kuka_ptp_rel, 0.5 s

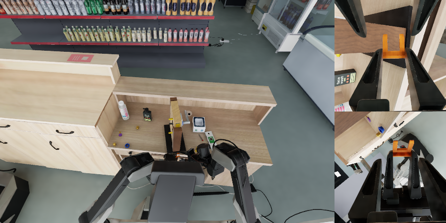R joints 27 126 -33 -62 25 94, 342 -75 134, 43 74 -52, -62 -18 -77, 41. L joints -53 139 -53 -59 23 58, 345 -41 118, 75 -43 -51, -62 -16 -77, 24. Camera -59 5 1013, 65 1 -76, 1 -100 0

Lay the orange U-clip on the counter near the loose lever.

R: PTP_REL {A1 0.76, A2 2.08, A3 -1.80, A4 0.25, A5 -0.71, A6 0.80}
R: GRIP(40.9)
L: GRIP(0.0)
